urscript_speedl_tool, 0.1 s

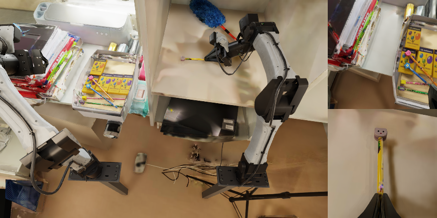R 194 578 580, -79 60 15, 7 -15 99, 5. L -412 441 413, -8 71 70, 99 0 11, 98. Camera 825, 1 87 50, 100 -2 0

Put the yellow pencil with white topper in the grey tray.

speedl(in_tool([0.054, -0.122, 0.025, 0.14, -0.21, 0.00]), a=5) # right
rq_move(255) # right
speedl(in_tool([0.000, 0.000, 0.000, 0.00, 0.00, 0.00]), a=5) # left
rq_move(0) # left
